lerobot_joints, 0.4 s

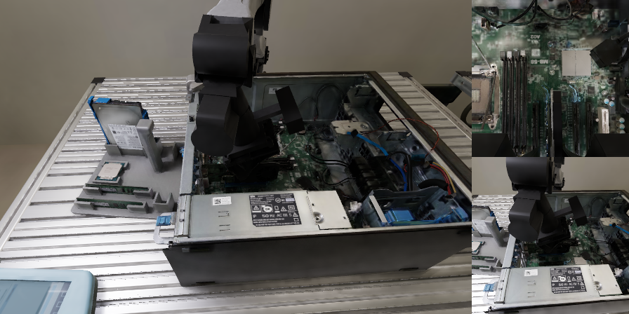R joints 13 141 133 -87 -23 -104, 446 133 71, -18 36 -92, 89 45 0, 26. Camera 747 245 451, -64 -26 -73, -39 92 2
{"j1.pos": 13.4, "j2.pos": 141.4, "j3.pos": 132.6, "j4.pos": -86.7, "j5.pos": -22.7, "j6.pos": -104.3, "grip.pos": 35}

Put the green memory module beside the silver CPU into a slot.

{"j1.pos": 13.2, "j2.pos": 134.6, "j3.pos": 132.6, "j4.pos": -86.6, "j5.pos": -26.3, "j6.pos": -99.1, "grip.pos": 35}
